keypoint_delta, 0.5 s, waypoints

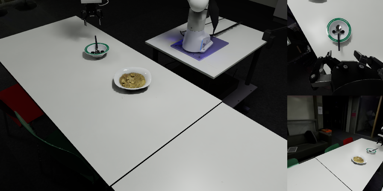R -339 763 1635, 7 92 -39, -98 -1 -21, 88. Camera 909, 0 65 76, 100 0 0

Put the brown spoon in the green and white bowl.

R504496501503497502503502504
